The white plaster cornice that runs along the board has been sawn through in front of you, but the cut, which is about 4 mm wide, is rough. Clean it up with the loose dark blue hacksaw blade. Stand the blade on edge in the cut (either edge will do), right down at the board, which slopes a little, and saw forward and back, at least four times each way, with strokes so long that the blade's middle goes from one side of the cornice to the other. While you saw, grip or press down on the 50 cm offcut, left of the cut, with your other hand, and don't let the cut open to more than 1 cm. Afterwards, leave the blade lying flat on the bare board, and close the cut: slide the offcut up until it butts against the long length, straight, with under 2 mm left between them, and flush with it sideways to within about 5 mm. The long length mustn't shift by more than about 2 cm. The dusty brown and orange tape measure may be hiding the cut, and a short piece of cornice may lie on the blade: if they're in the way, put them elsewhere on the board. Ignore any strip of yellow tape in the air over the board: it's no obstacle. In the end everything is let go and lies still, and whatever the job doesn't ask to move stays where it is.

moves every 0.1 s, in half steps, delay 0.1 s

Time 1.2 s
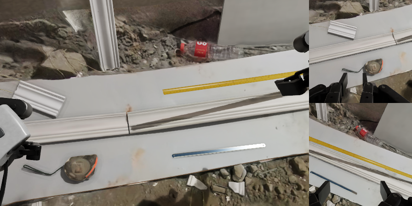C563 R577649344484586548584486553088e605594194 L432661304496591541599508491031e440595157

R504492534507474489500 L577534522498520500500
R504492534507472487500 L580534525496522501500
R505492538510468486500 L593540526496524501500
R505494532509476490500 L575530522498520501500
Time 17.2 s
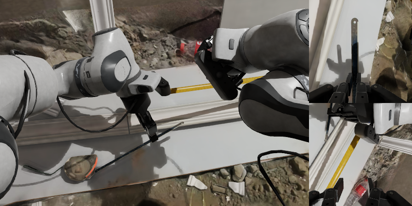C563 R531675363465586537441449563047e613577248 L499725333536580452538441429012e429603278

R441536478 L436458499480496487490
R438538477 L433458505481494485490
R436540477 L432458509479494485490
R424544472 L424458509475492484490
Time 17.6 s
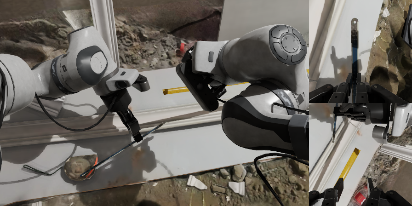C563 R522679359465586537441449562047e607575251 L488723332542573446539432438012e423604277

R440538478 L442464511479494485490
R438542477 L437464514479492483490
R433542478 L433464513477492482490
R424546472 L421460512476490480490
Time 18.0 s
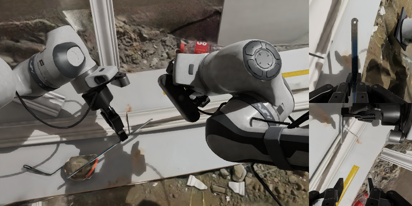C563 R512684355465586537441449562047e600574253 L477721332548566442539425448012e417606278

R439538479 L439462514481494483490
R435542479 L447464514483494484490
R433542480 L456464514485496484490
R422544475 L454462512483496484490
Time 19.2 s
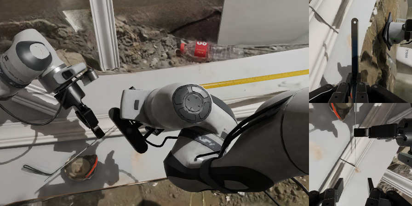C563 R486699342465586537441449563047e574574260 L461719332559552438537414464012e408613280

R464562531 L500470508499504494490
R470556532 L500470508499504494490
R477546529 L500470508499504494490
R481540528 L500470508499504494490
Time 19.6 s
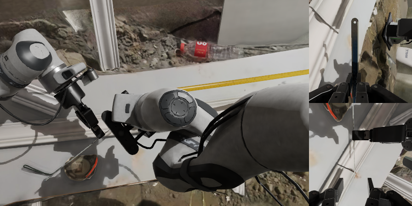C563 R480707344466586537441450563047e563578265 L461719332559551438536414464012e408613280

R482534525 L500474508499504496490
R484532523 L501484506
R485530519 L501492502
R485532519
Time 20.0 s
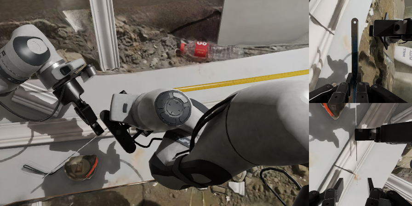C563 R479710346466586537442450564047e559579267 L461715333559550437534413463012e409613280

R486532517
R486530517
R488526516
R490520514
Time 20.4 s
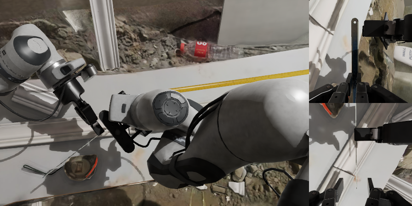C563 R478713347466586537441450563047e557581269 L462715333559550437534413463012e409613280

R491516512
R491514510
R492512508
R494512509
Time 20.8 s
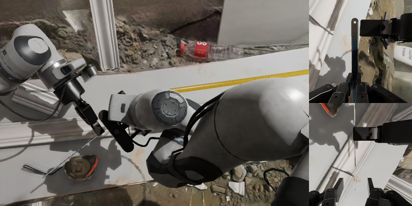C563 R478714348466586537441450563047e556582270 L462715333559550436534413463012e409613280

R494514509
R494514507
R494514507
R494514507
R494514507
R494514507
R494512507
R496510507
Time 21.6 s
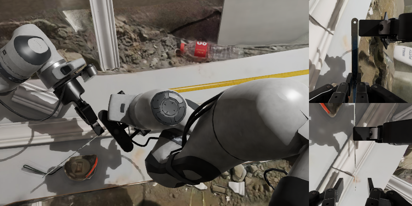C563 R477714348466586537442450564047e555582270 L461715333559550436534413463012e409613280

R497504505
hold
hold
hold
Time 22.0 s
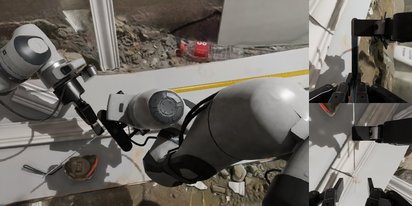C563 R477715349466587537441450564047e554583271 L461715333559550436534413463012e409613280

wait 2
R502504499
R505506497
R505506497
R505506497
R503504497500500500460
R502502499500500500460
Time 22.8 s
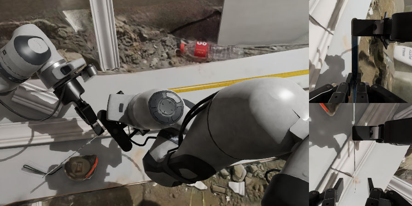C563 R477716349467587537441450564045e554583271 L461715333559550436534413463012e409613280

R502502499500500500460
R502502499500500500467
R502502499500500500477
R502500499500500500487
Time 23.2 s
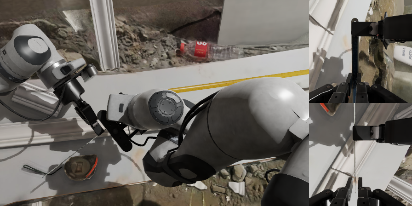C563 R477716349467587537441450564009e554583271 L461715333559550436534413463012e409613280

hold
hold
hold
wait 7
L500500500500500500532
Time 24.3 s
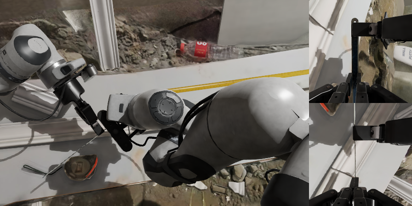C563 R477716349467587537441450564002e554583271 L461715333559550436534413463012e409613280

L500500500500500500532
L500500500500500500530
L500500500500500500520
L500500500500500500511
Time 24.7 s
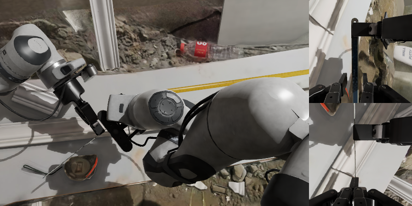C563 R477716349467587537441450564002e554583271 L461715333559550436534413463037e409613280

hold
hold
hold
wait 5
L486488515500500500540
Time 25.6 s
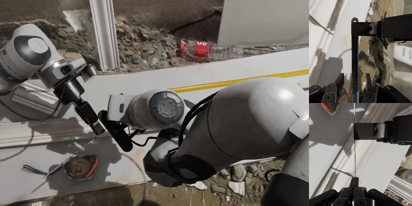C563 R477716349467587537441450564002e554583271 L461715333559550436534413463044e409613280

L472476530500500500540
R499502504499492498499 L459476542512502501540
R500502510497484493499 L452484548522504503532
R501504523495472485499 L456502537536510504523
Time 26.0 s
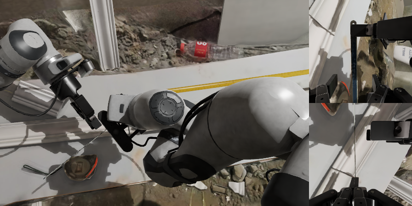C563 R477717349466587536440451563002e554583272 L459712337559551438533414461071e409613280

R501504537495464478499 L460516523546514507513
R499502549495458476499 L464526514553514510500
R494502552493456476499 L467530502556514513500
R490508549491454475499 L466530494558514514500
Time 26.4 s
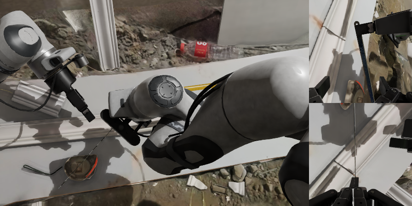C563 R479717352469591529425458551002e560583278 L455714343557562446531423444089e409610278

R485516548489454475499 L466528488558516514500
R479522546489456477499 L466526486558516514500
R477526546487456476499 L465526484558516514500
R474532547487456476499 L467526484558514514500
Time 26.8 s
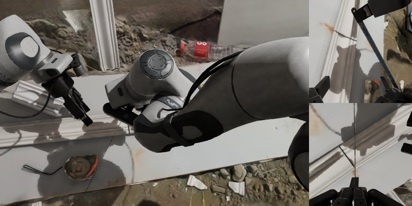C563 R480717357477595521410471532002e564585284 L452718345552576462528443423089e411600271

R476534548487456476499 L467526484558514514500
R477538552487454476499 L470524487558514514500
R480540551489456479499 L474520488557512511500
R482534543491468486499 L481510485543508510500
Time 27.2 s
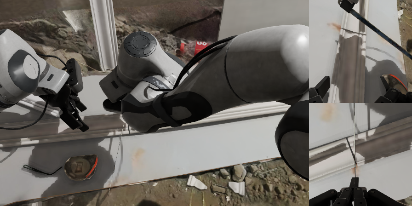C563 R480720362486598512402485511002e562590291 L449723346547586482524468408089e412593263

R483532539491474488499 L481508485537506509500
R485530536493478488499 L482504490533506508500
R486526532493480488499 L485504494531506507500
R487524530493482488499 L487504495527504506500
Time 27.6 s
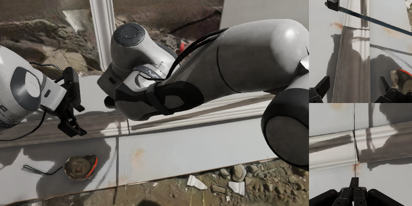C563 R479724366492599508400492496002e560595296 L447726346545589495521485403089e413589258

R488520526494486490499 L489500495521502507500
R486520523494488492499 L491500496521502507500
R486520523496486493499 L490498498523504507500
R488522524494486490499 L490498498523504505500
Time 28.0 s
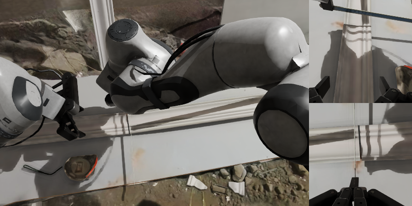C563 R479726368496600505401497488002e559598299 L445727346543590503519494402089e413588257

R489520520496490493499 L491498496519502505500
R488516516495494495499 L491496496513500505500
R489512512 L493494496509500506500
R491510510 L495490497507500506500
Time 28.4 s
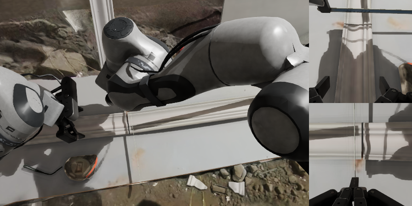C563 R479727370498600504402499482002e558600301 L445728346543590508517501401089e412587256

R491508510 L496490499505500505500
R492508508 L496490499505498503500
R492508508 L495490497505498503500
R492508508 L497490497505498503500
R494508509 L497490497505500505500
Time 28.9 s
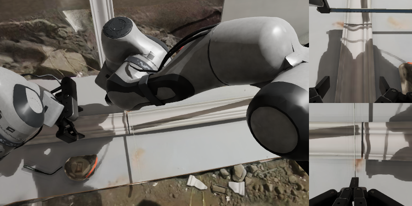C563 R478727370498600504402499481002e558601301 L445728346543590509517501401089e412587256

R494508509 L497492497505500505500
R494508509 L497492497505500505500
R494508507 L497492497505500505500
R495506505 L497492497505500505500
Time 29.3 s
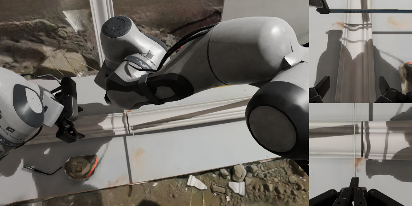C563 R478728371499600504402500481002e558601302 L445728346543590509517502401089e412587255

R495506503 L497492497505498505500
R497504503 L497492497
L495494497
L494496499
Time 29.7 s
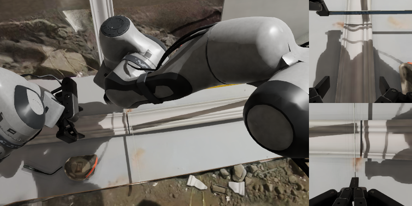C563 R478728371499600503402500481002e557602303 L445728346542590510517503401089e413587255

L496496499
hold
hold
hold
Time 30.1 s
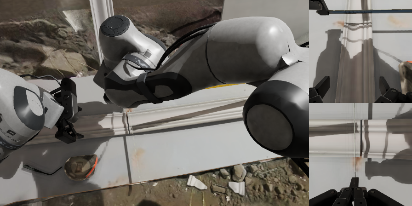C563 R478728371499600503402500481002e557603303 L444727345541591511517504402089e413586254

hold
hold
hold
hold
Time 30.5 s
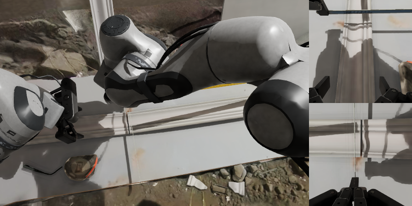C563 R478729371499600503402500482002e558603303 L444727345541591511517504402089e413586254

hold
hold
hold
hold
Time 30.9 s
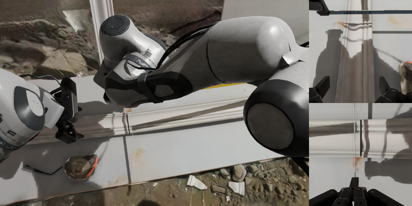C563 R478729371499600503402500482002e558603303 L444727345541591511517504402089e413586254

R491502504504502501499 L508514502
R484502507508502502499 L514526503
R484502507508502502499 L514526503
R480506506508500502499 L519534505
